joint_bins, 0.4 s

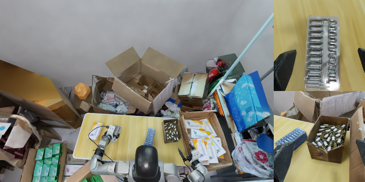R joints 17 -15 -71 -40 22 47 84, 163 -273 221, 88 41 -26, 41 -91 -6, 82. L joints -4 68 -4 -10 -59 46 -8, 289 261 68, 61 -19 -76, -28 -96 2, 82. Camera -87 45 1249, 57 3 -82, 5 -100 0

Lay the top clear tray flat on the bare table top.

128 128 128 128 128 128 128 255 105 114 106 153 146 122 119 255
